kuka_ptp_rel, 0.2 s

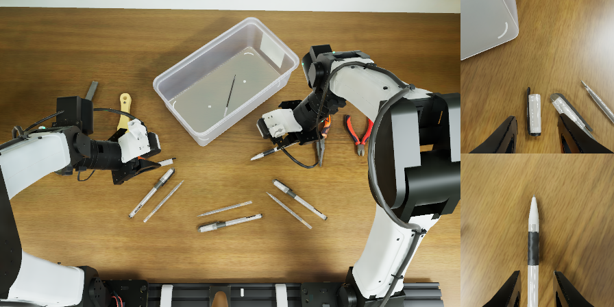R joints 8 120 82 -59 -27 -108, 339 -123 45, -18 43 -88, 91 41 1, 25. L joints 5 97 42 -25 43 75, 288 162 54, 20 -67 -71, -96 -29 0, 31. Camera 39 -1 747, 36 -1 -93, 1 -100 1

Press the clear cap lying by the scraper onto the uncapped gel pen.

R: PTP_REL {A1 -0.39, A2 0.52, A3 -0.68, A4 1.02, A5 0.07, A6 -0.48}
R: GRIP(25.9)
L: PTP_REL {A1 -0.46, A2 1.00, A3 -0.63, A4 2.21, A5 -0.31, A6 -1.33}
L: GRIP(24.3)
